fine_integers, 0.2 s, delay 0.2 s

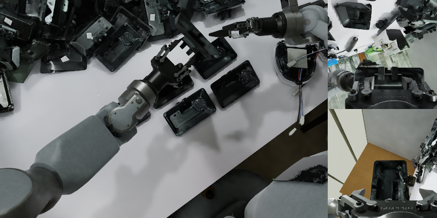R 469 -157 221, 41 91 12, 42 -7 -90, 102. L 479 -80 202, 29 -95 -14, 91 23 35, 52. Camera 162 222 947, 27 -18 -95, -57 -82 0
46857,-15709,22147,-14832,-24,-6916,10158,47902,-7986,20246,12846,12055,-6691,5216

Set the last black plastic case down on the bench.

46907,-15316,22267,-14797,-39,-6866,10176,48382,-8757,20560,12987,11550,-6374,1753
